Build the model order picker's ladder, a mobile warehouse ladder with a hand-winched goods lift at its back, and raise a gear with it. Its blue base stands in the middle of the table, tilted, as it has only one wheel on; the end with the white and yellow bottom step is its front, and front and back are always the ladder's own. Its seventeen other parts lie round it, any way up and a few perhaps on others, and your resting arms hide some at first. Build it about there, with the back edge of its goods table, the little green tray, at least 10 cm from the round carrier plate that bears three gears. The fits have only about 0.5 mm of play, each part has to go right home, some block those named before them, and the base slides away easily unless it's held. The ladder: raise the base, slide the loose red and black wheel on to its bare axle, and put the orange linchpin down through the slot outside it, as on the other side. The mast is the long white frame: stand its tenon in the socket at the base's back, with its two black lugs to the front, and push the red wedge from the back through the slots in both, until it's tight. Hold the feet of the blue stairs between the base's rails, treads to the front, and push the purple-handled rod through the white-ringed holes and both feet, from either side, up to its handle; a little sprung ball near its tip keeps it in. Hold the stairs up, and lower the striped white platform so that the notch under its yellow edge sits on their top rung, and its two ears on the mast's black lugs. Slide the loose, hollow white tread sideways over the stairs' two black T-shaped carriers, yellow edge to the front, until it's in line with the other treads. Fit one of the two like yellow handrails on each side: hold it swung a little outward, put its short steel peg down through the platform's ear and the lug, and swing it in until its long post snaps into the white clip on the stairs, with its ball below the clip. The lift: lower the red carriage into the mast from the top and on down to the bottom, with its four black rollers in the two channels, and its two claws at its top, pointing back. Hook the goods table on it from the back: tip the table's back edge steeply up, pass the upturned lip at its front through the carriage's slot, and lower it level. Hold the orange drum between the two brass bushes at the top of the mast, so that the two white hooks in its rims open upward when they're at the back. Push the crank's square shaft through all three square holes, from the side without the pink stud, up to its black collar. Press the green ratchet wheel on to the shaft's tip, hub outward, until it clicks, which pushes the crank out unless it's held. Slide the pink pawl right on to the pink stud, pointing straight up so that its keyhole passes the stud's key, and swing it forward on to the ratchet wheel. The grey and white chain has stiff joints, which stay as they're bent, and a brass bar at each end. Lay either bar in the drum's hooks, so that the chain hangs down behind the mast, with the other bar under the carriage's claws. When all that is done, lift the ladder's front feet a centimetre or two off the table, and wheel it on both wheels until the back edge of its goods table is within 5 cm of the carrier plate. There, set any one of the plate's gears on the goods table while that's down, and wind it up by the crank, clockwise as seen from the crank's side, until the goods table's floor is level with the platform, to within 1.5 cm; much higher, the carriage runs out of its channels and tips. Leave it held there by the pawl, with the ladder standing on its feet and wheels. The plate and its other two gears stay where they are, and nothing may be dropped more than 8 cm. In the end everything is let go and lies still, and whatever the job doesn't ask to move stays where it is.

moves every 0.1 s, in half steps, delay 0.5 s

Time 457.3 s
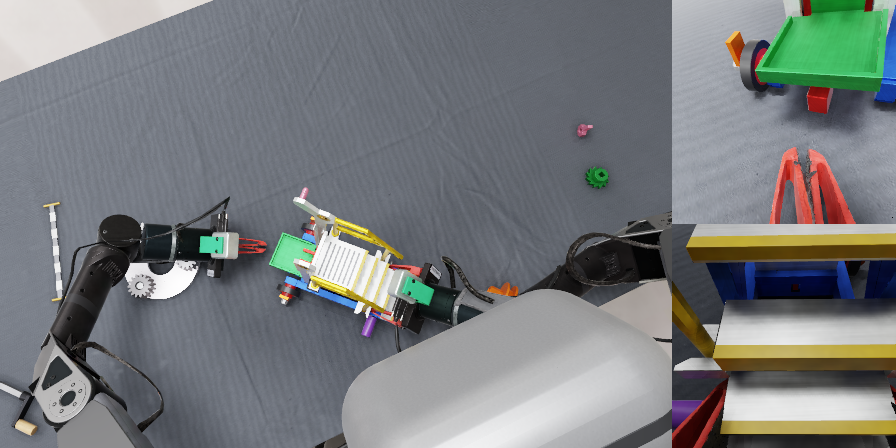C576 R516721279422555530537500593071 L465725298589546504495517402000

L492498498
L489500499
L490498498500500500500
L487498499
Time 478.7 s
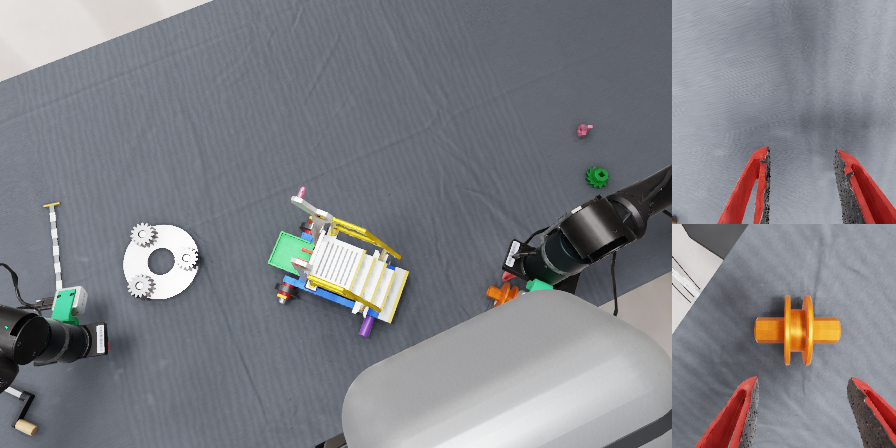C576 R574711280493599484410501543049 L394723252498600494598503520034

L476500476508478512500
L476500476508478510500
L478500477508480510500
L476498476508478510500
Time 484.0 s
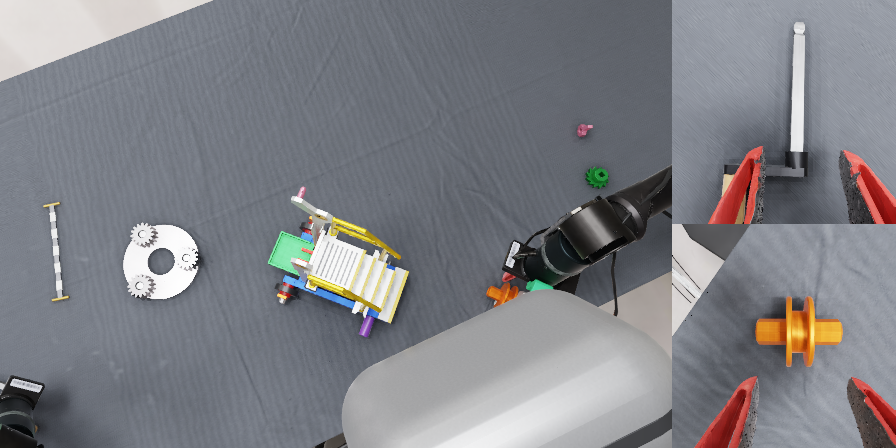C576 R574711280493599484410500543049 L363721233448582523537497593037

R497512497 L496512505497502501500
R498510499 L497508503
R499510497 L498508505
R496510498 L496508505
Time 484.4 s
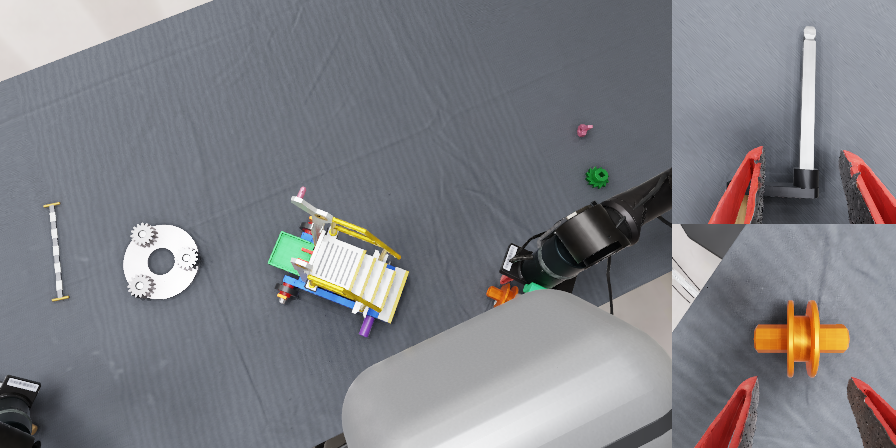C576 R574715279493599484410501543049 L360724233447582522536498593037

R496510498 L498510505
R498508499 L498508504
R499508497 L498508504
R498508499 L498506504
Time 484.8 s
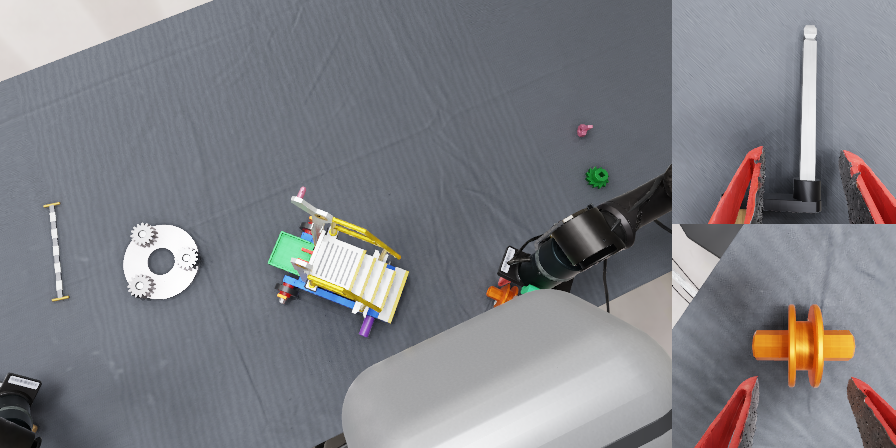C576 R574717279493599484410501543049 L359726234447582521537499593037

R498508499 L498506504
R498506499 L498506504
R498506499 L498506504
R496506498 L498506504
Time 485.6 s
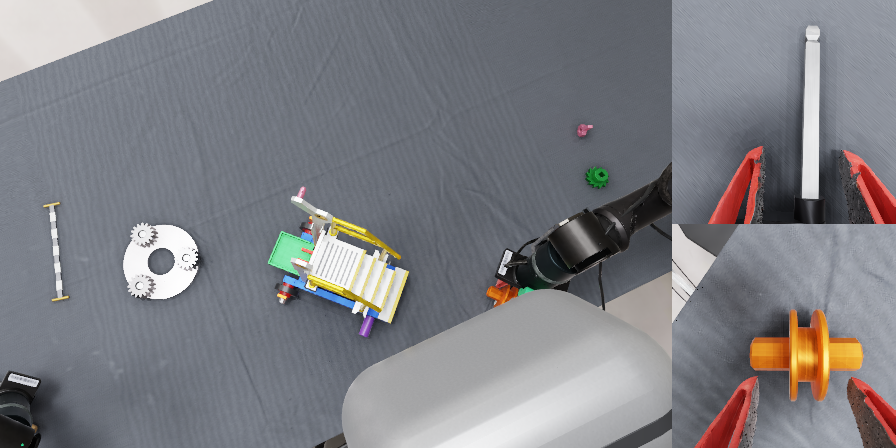C576 R574720278493599484410501543049 L358728234447582521537499593037

R498506499 L498506504
R498506499 L498504504
R498506499 L498504504
R498504499 L499504502
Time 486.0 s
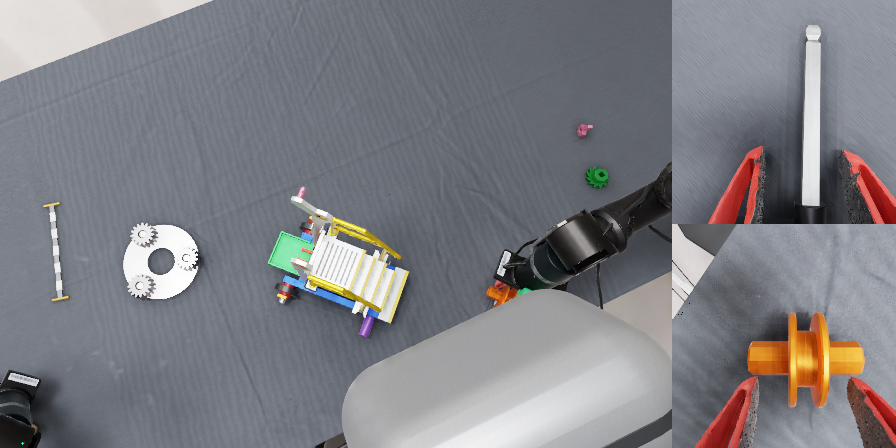C576 R574721278493599484410501543049 L357729235447582521537499593037

R497502501500500500460 L502502501500502500463
R497500501500500500460 L502502501500502500463
R497500501500500500465 L502500501500500500478
R500500500500500500482 L500500500500500500493
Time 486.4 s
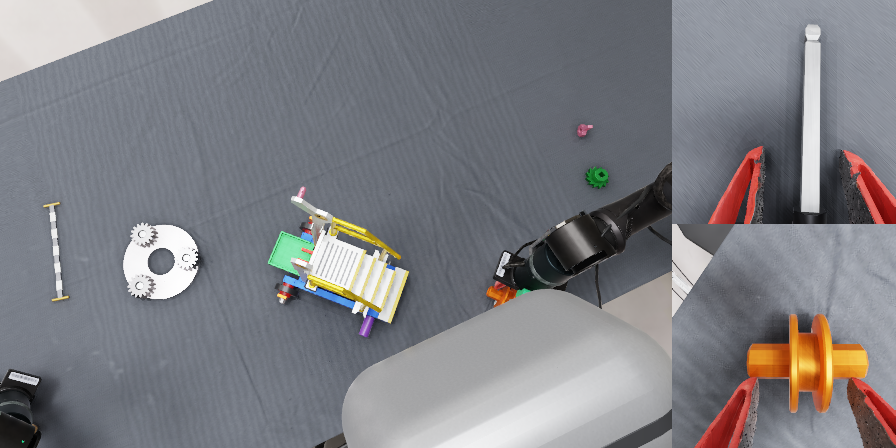C576 R574722278493599484410501543049 L357730235447582521537499593037

R500500500500500500481 L500500500500500500493
R500500500500500500481 L500500500500500500493
hold
hold
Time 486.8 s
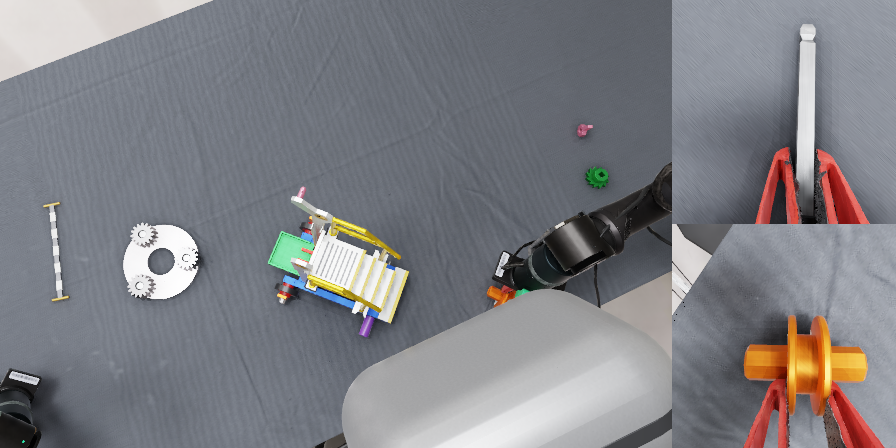C576 R574722278493599484410501543019 L357730235447582522537499593009

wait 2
R500488500 L500488500
R500476500 L500476500
R498468499 L502468501
R499466502 L495460502
R499476502 L490468502
R494476504500504504490 L498472505504502500493
R490472502499506506490 L506472505503504497493
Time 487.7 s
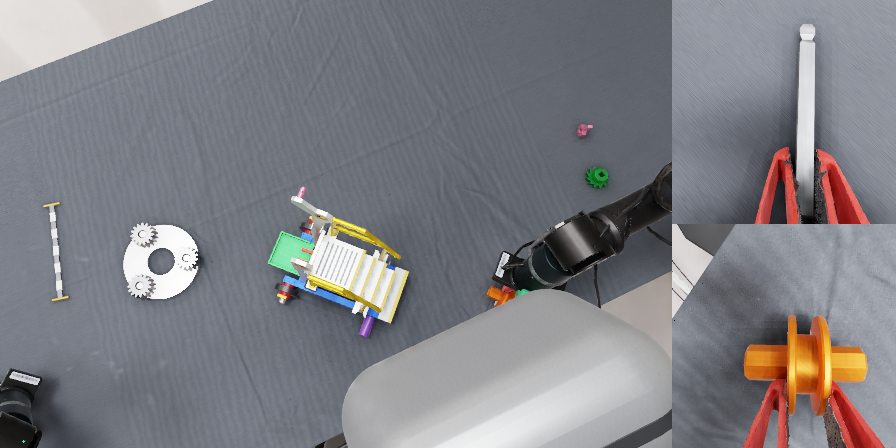C576 R573721277493598483410501543019 L358730235448583522538499593009

R488468503498506508490 L509468504504504495493
R486470502496506509490 L506468505506504496493
R488470503498508510490 L506468505506504496493
R492478503499506506490 L503476503
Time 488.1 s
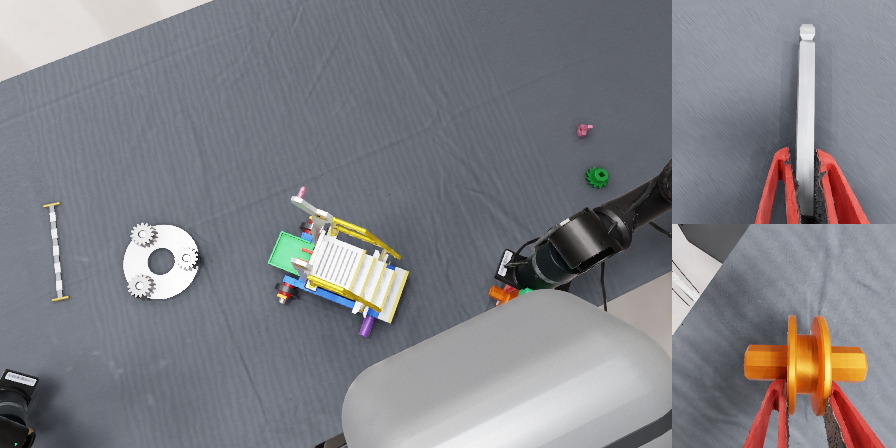C576 R573716278493598483410501543019 L358725235449583522538499592009

R491480500499504506490 L508476506503502497493
R486480502497506507490 L516474507505506494493
R484476501496508509490 L520472509506508492493
R483476503498510510490 L515470505508506493493
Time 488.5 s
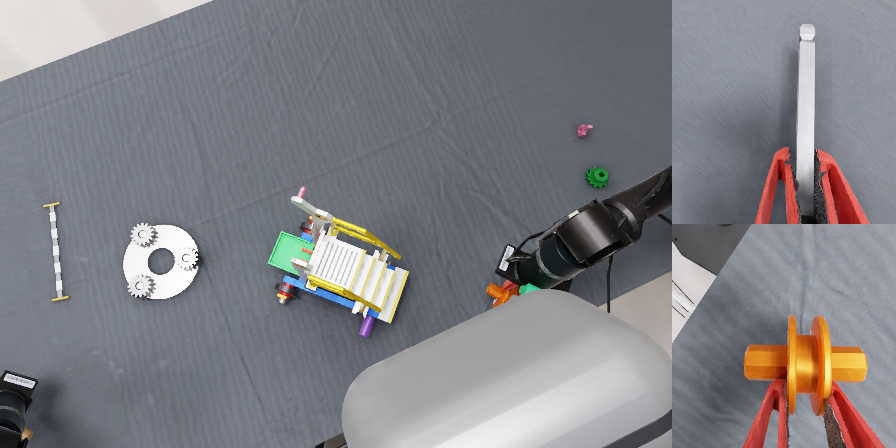C576 R570711278486597482412496548019 L361721235453585525541496591009

R485476504498508510490 L517470506508506493493
R484476501498508510490 L517470506506506492493
R490484502499506506490 L509476504504504495493
R488484501498504508490 L510478507506504496493
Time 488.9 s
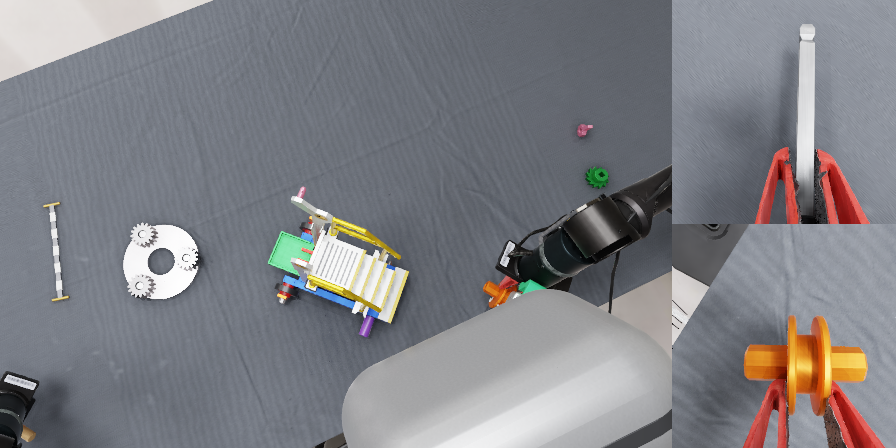C576 R567707278481596480414494551019 L365719236459587528544492589009

R485480500496506509490 L518478508507506494493
R484478501498508510490 L523476508508506493493
R483478503498510510490 L522474506507506490493
R481478502497508512490 L522474506506508492493
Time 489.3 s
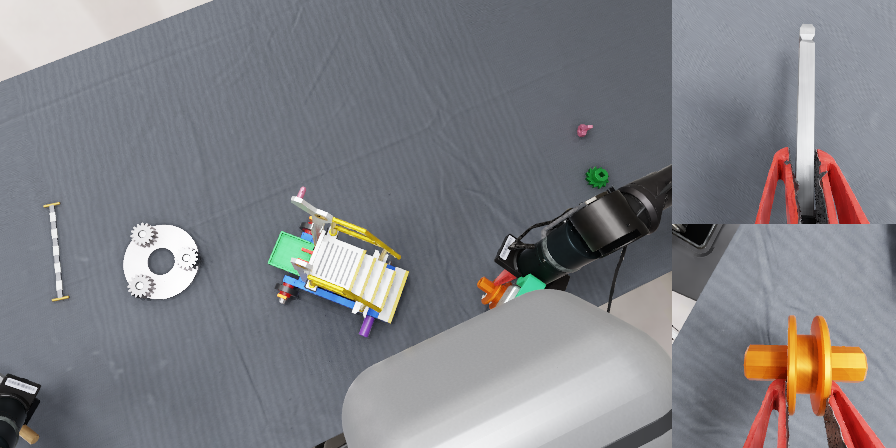C576 R564704279474595480418490556019 L369715236465588532547487587009

R483480503498508510490 L519474507508506493493
R484480501496508509490 L521476507508506493493
R482480501497508512490 L521476507506506492493
R481480502497508512490 L521476507506508492492
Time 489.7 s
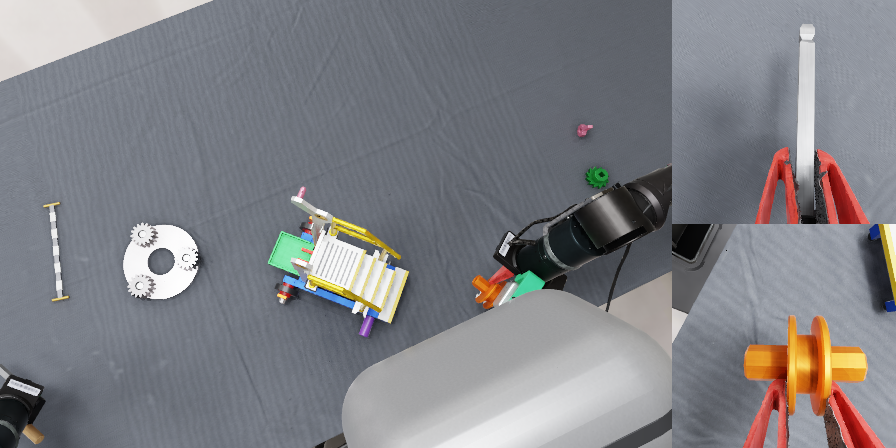C576 R561700279467592479422486561019 L374712237472589536550481584009

R483480503498508510490 L523476508509508491493
R481478502498510510490 L522476506509506491493
R481480502498508510490 L520478505508506493493
R481480502498506510490 L521478507508506493493
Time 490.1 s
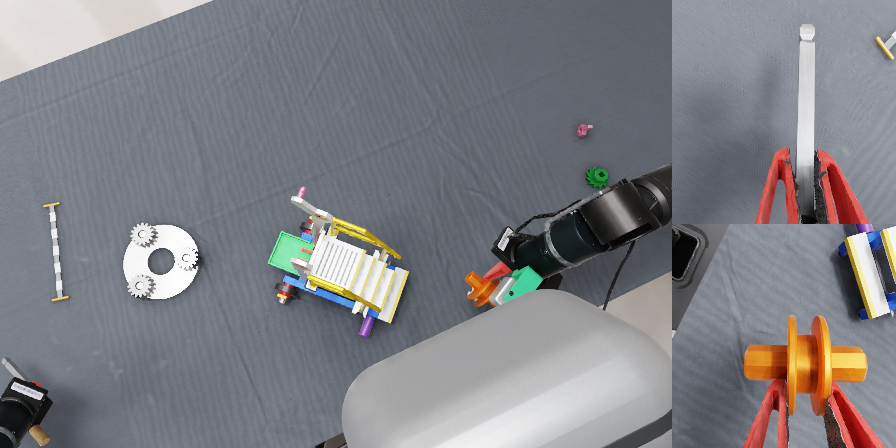C576 R557697279460589478426483565019 L379709237480589540553476581009

R481480502497508512490 L523478508506506492493
R480480504499510513490 L523478508506506492493
R483480503498508510490 L524478509509506491493
R482480501497506512490 L525478507509508491493
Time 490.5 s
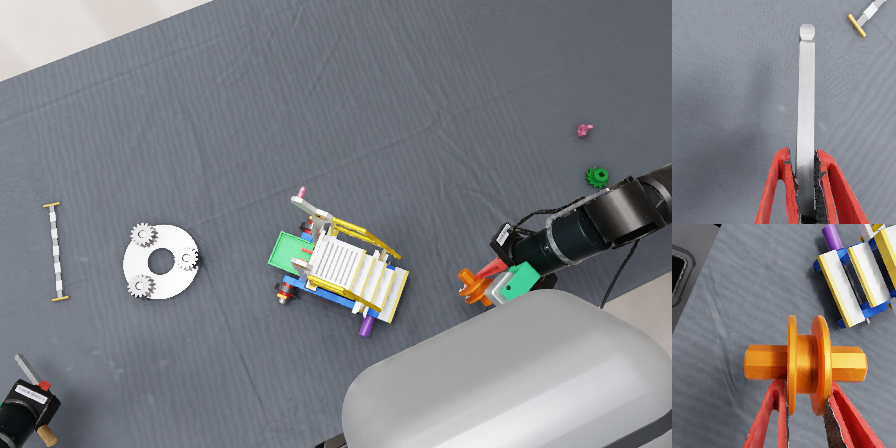C576 R554694279453586479431480570019 L384707238488589544555469577009

R481480502497508512490 L522480506506506492493
R483482503498508510490 L521480507506506492493
R482482501498508510490 L524478509506508492493
R480480500497508512490 L524478509509506491493
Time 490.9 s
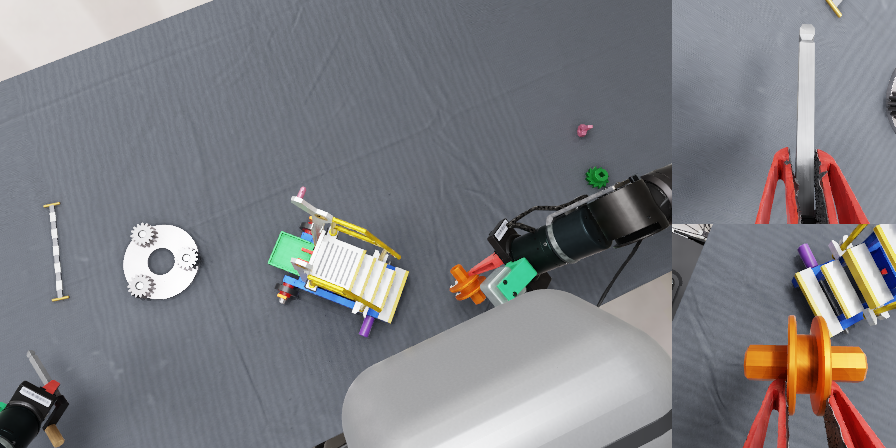C576 R550691280446582480437477574019 L390704239497588547557462573009

R478480499497506512490 L524478509509506491493
R480480500497506512490 L523480506507506490493
R480482500498506510490 L523480506506506492493
R481482498498508510490 L523480508506506492493
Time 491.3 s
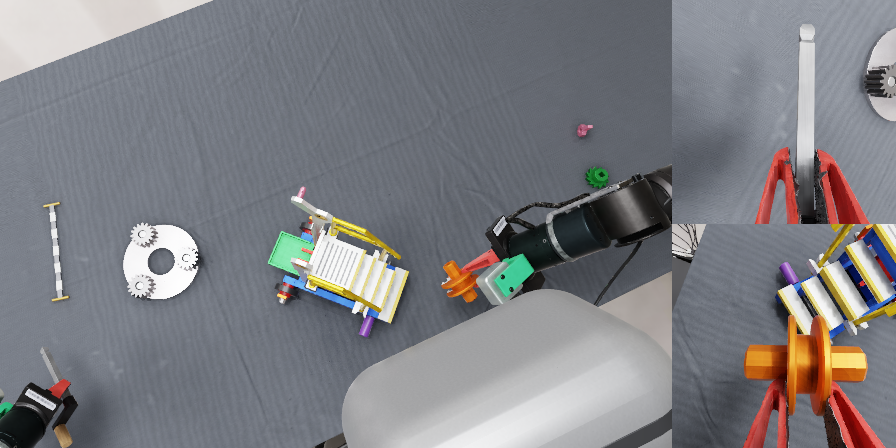C576 R546688281440578481444475579019 L395702239505587549558457569009

R479480497497506512490 L524480509509506491493
R480480495497506512490 L524480509509506491493
R479482497497508512490 L526482505506506492493
R480482495497506512490 L526482505506506492493
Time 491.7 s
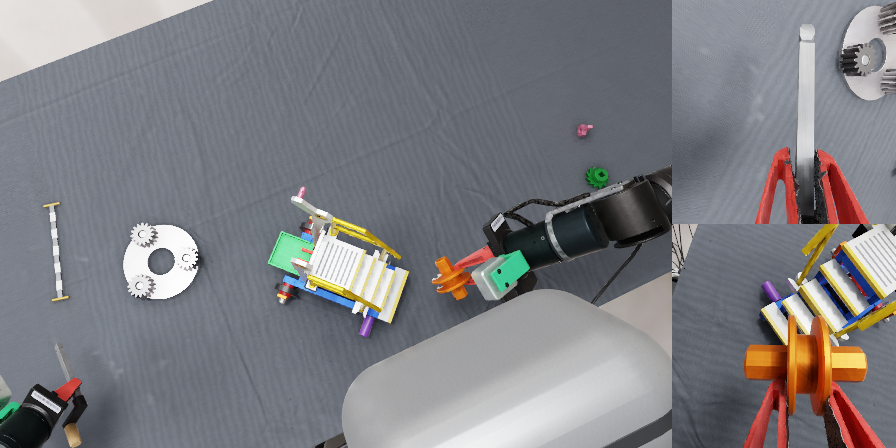C576 R543685281434573483450474583019 L400699240514584552558451565009

R483484494495504511490 L525482507506506492493
R483484494496504509490 L523482508507506490493
R480484495498506510490 L525482507507508490493
R478482494497506512490 L524482509507506490493
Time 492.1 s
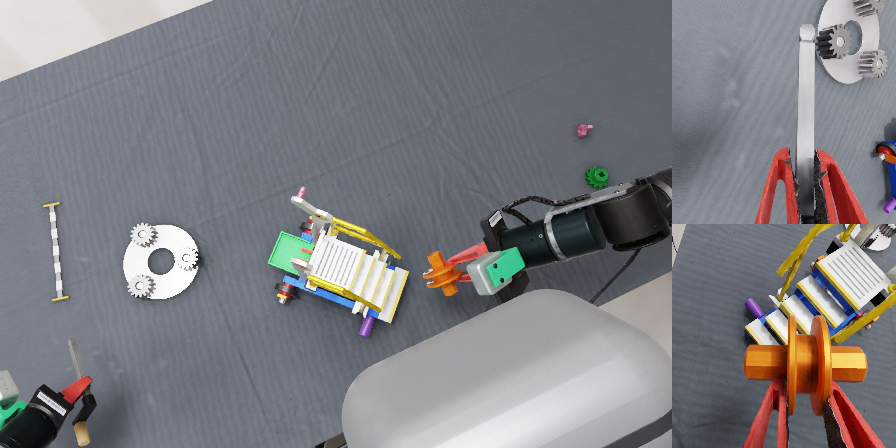C576 R538682282427568487458472586019 L406697241522581554557444560009

R481484493495506511490 L524482509506506492493
R481484493495506511490 L526482510506506492493
R481484493497504512490 L529482509507508490493
R481484493497504512490 L529484509507508490493
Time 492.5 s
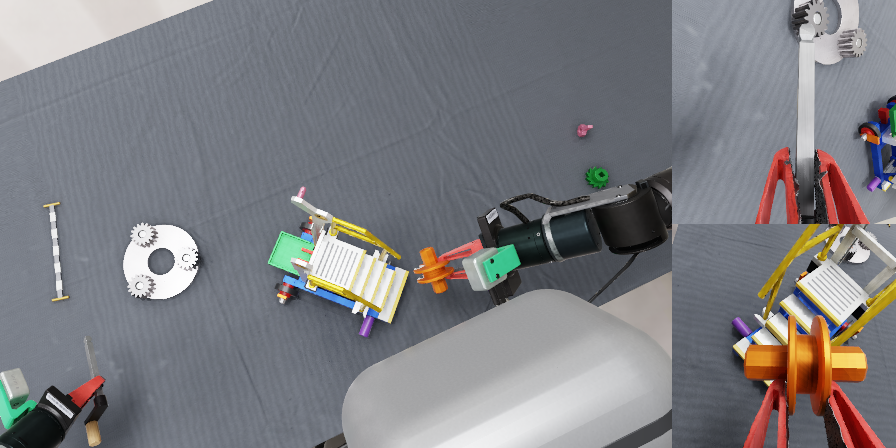C576 R535679283423562489465471589019 L412694241531578555556438555009

R481484493495506511490 L527484508505506489493
R481484493495506511490 L528484506505506489493
R481484493498506510490 L531486505505508489493
R480484495498506510490 L531486505505508489493
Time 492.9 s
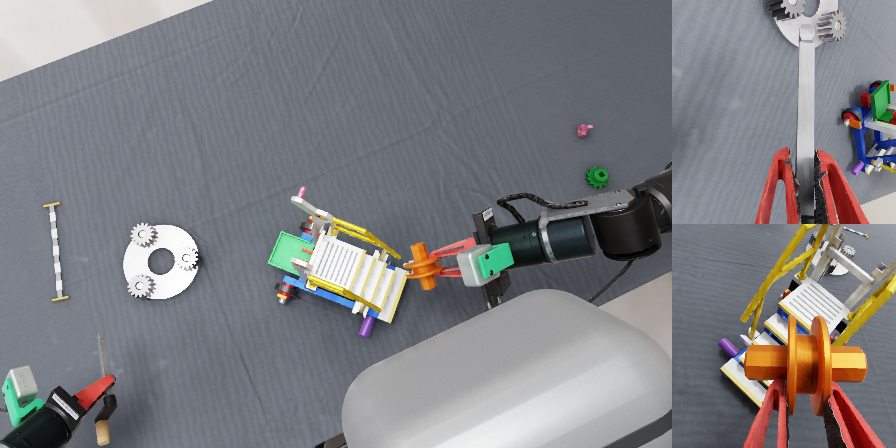C576 R531676283418556492472471592019 L417692242539574556555433550009

R482484492498504510490 L531488505504508491493
R483486494498504510490 L531488505504508491493
R481486493495506511490 L532488506505508489493
R480484495495506511490 L532486506505508489493
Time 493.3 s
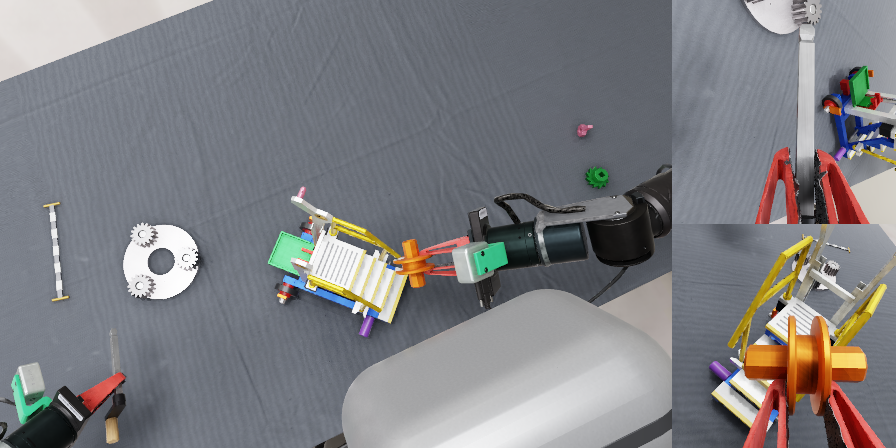C576 R527674284414551496480472594019 L421689243546568557552428546009

R481484493497504512490 L533488504505508489493
R481484493497506512490 L533486504505508489493
R483486494496506509490 L529488504502508490493
R481486493498504510490 L529488504504508491493
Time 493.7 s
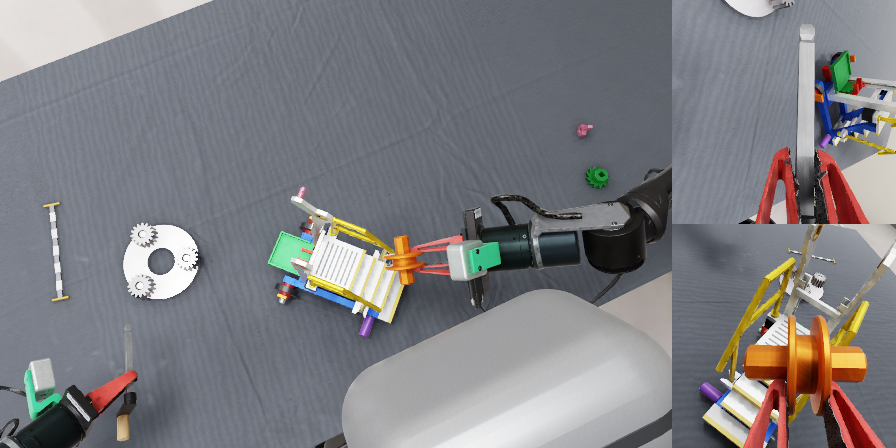C576 R524671284410545500487474596019 L427686244553563556549423540009

R481484493497506512490 L532486506505508489493
R481486493495506511490 L533488504503508488493
R479484493497506512490 L532488506505508489493
R478484494497506512490 L532486506505510489493
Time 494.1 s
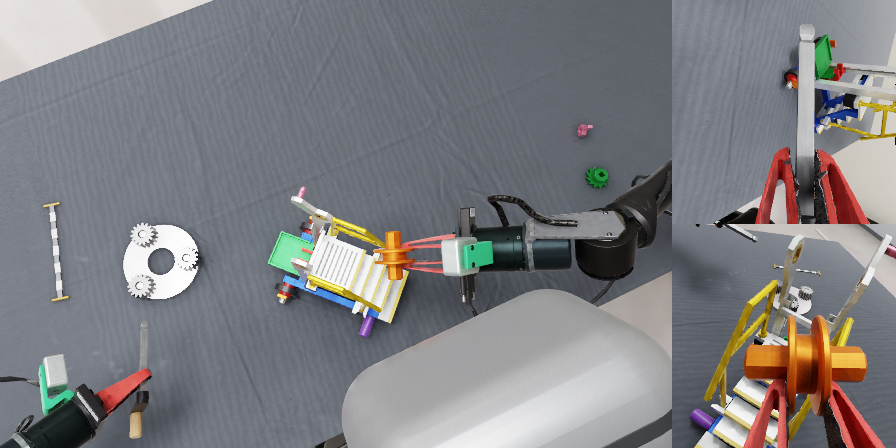C576 R520669285408539504494476597019 L432684244560558555546419536009

R481486493496504509490 L531488505503508488493
R481486493498504510490 L531488505505508489493
R481486498497508512490 L531488505505508489493
R479488497495508511490 L533486504503508488493
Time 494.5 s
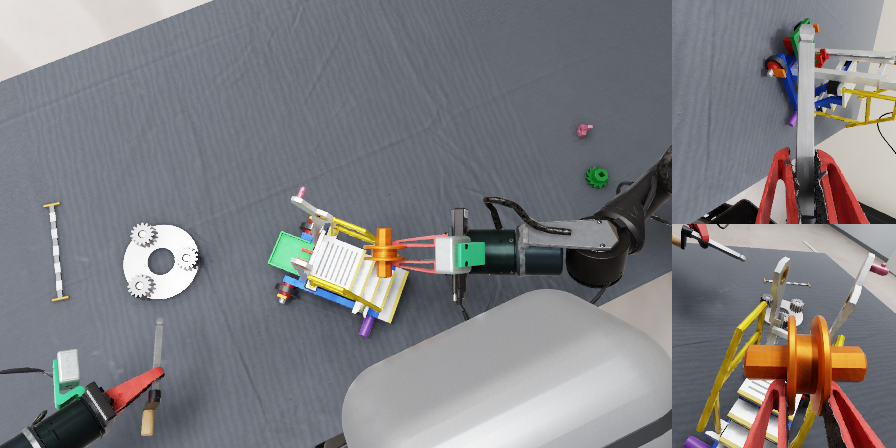C576 R516666285406532508501477597019 L438682245566552554542415531009

R479488497497506512490 L535486505503510488493
R479486497497506512490 L535486505505510489493
R481490498496506509490 L532488506505508489493
R479488497497506512490 L533488504503508488493
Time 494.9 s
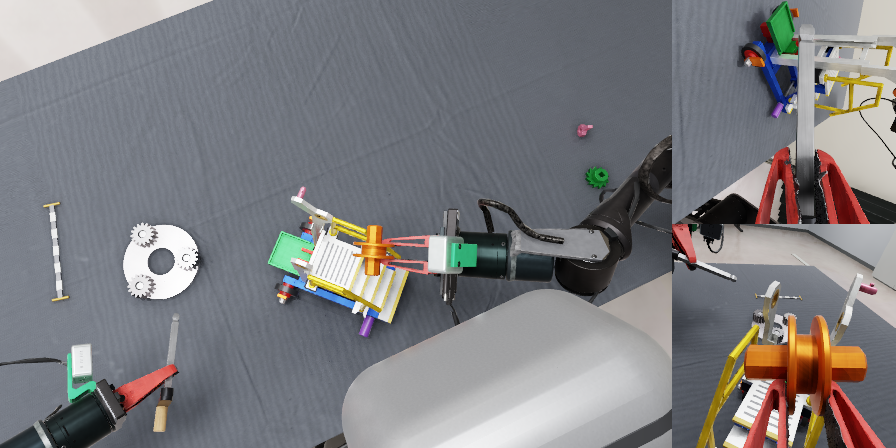C576 R512664285404526513508480598019 L443680246573545552537411526009

R478488499497508512490 L532488506503508488493
R479490497495508511490 L535486505505510489493
R479488497495506511490 L535486505505510489493
R479488497497506512490 L535486505505510489493
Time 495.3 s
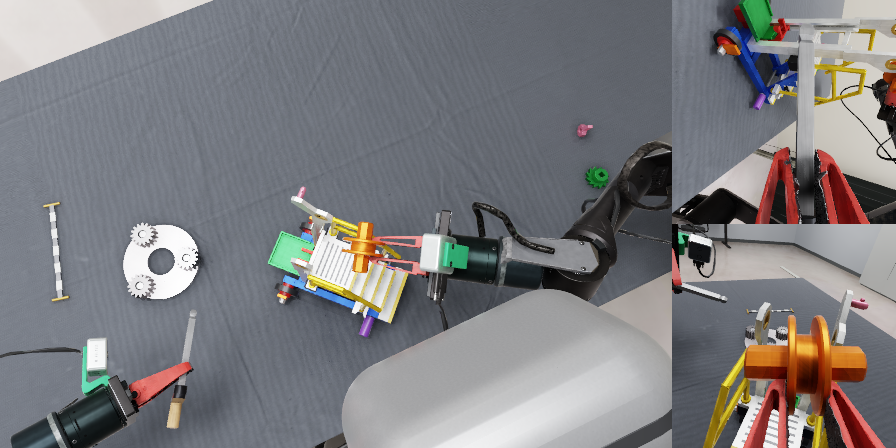C576 R509662286404520518514483598019 L449677247578538549532408521009

R480490500498506510490 L532488506503508488493
R481492498496506509490 L532486506503508488493
R480492500497506512490 L533486504505510489493
R479494497497506512490 L535486505505510489493
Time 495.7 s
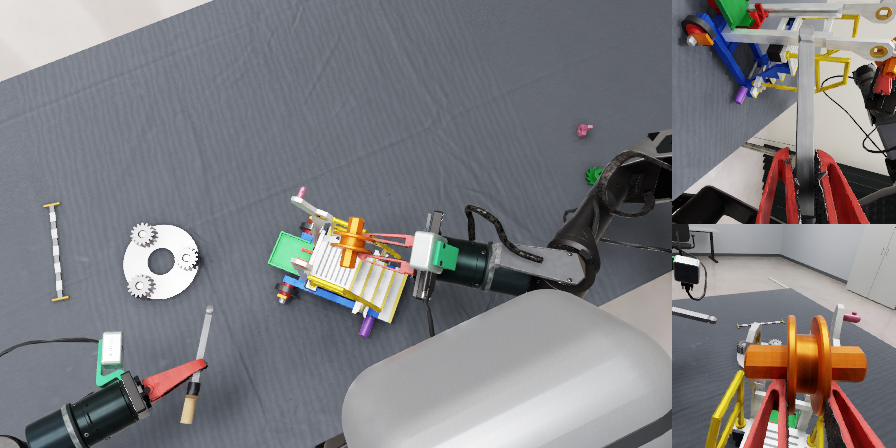C576 R505660286404514523521487597019 L454675249583532546527405516009

R480496500496508509490 L534486507503510488493
R481494498495506511490 L534486507503510488493
R481492498497506512490 L532486506505510489493
R485500500497504507490 L532488508505508489493
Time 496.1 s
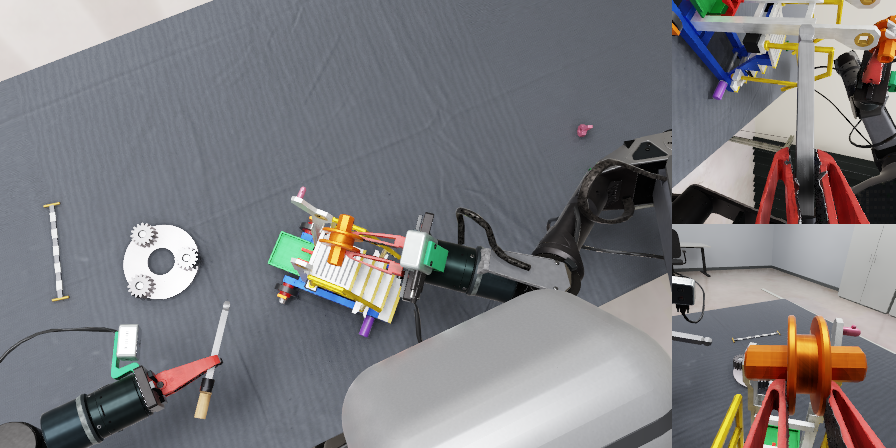C576 R501659287404508527527491596019 L459673250587525543521403512009

R488502497498502505490 L531488510503508488493
R491502500 L528488511502508490493
R492502498500502504490 L526488510504508491493
R494500499 L524490509503506493493
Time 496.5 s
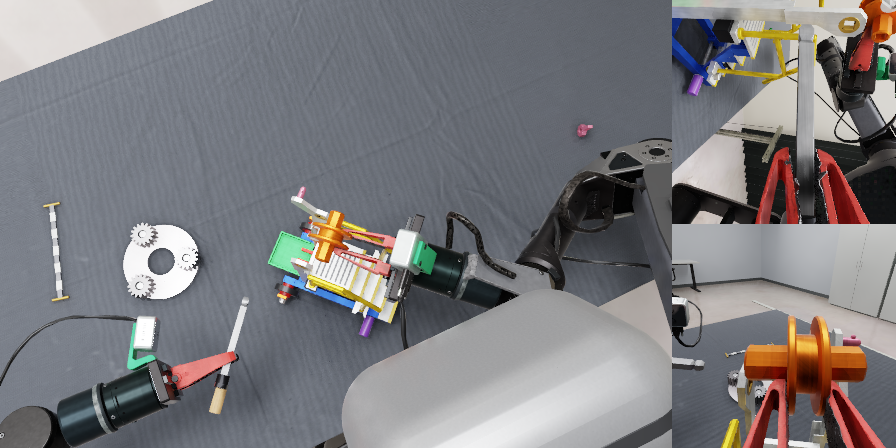C576 R498659287405502532532495595019 L465671251591517538515402508009

R495502496498500504490 L521492507503506493493
R495498498 L518492508503504493493
R495498498498502504490 L516492507501504494493
R495498498 L515494507501504494493
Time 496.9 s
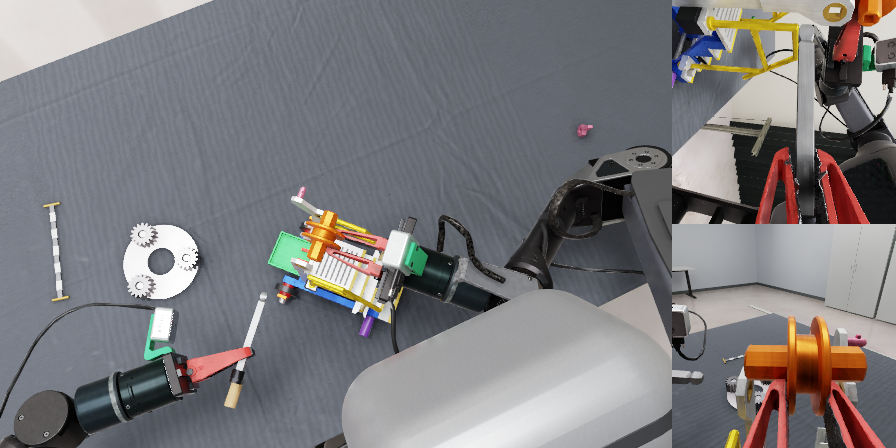C576 R496660288406501534534496594019 L470669253593511534509401505009

R497498497 L514494508
L512494508502504496493
R500496500 L509494509
R500496500 L507494508
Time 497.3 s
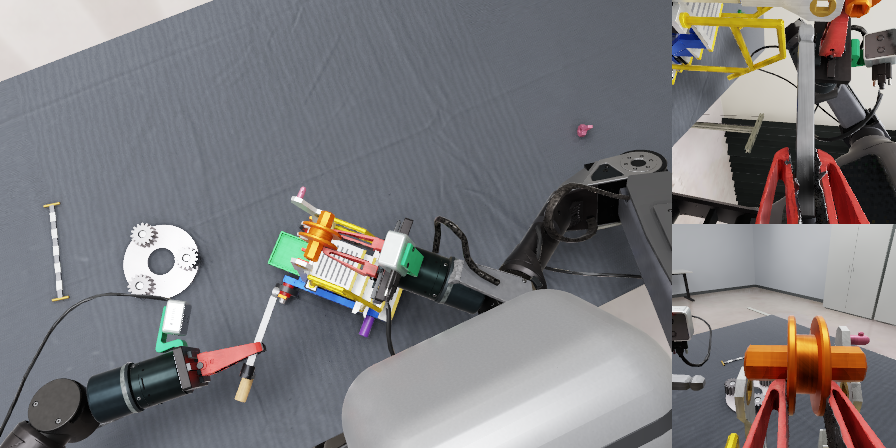C576 R495661288406500535535497594019 L474668254595506532506400503009

L507496508
L507494508502502496493
L506494507
L506494507
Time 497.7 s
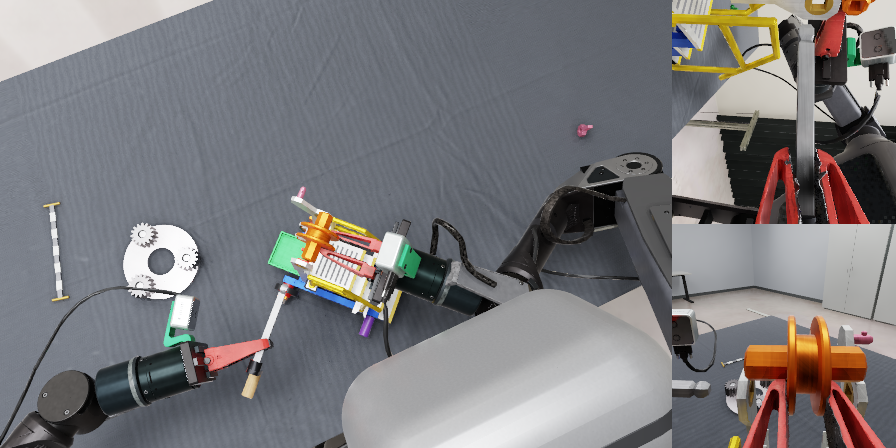C576 R494661288407500536536498593019 L476667255595504530503400503009

L505494504
L505494504
L504494506
L504494506501502498493
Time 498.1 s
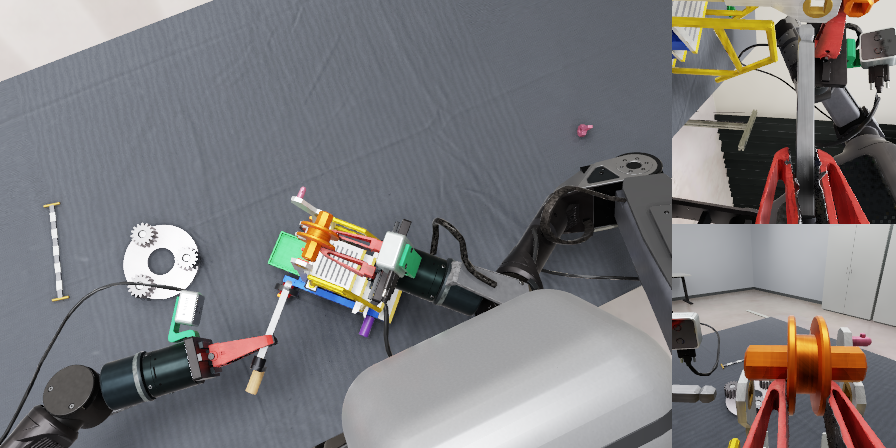C576 R494661288407499536536498593019 L477667257596503529502400502009

L504494506
L504492506
L504492506503500499493
L504492506
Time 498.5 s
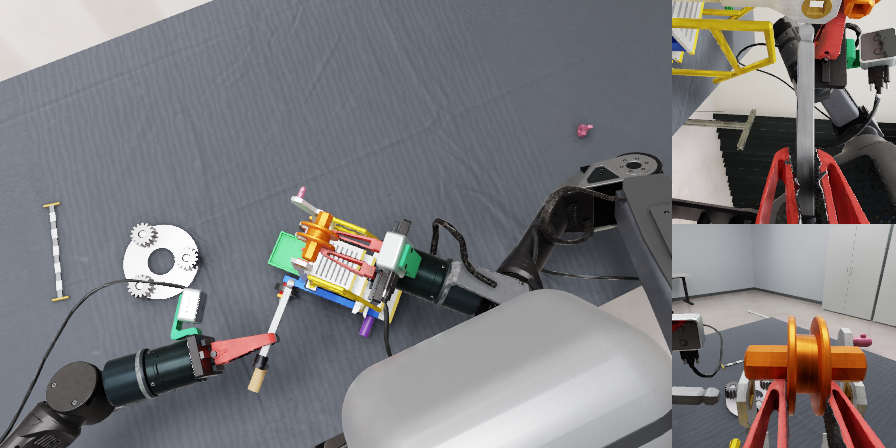C576 R494661288407499536536498593019 L477667257596502529502400502009

L504494506501502498493
L504494506
L504492506
L502492505
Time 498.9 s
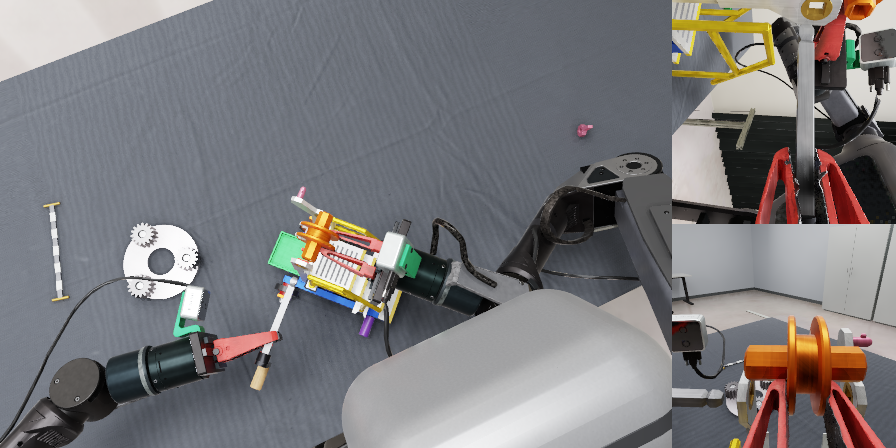C576 R494661288407499536536498593019 L478667258596502528501400502009

L500494504
L501494503
L499494502
L499494502
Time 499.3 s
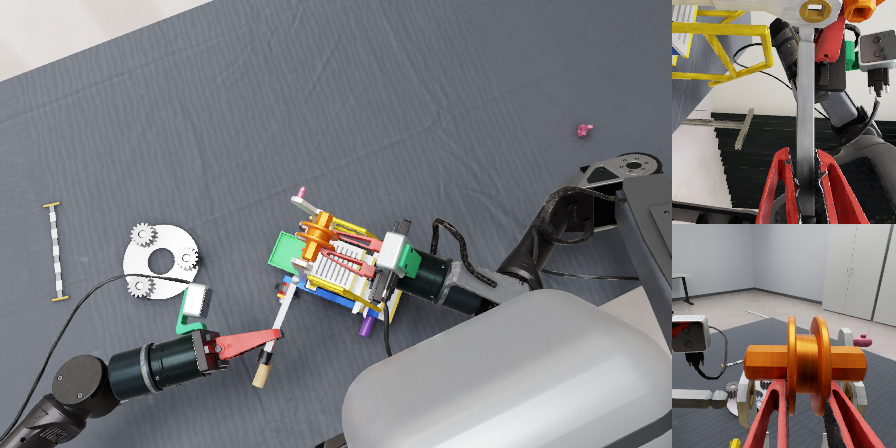C576 R494661288407499536536498593019 L479667258596501528501400501009

L499496502
hold
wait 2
R503488499
R508476497
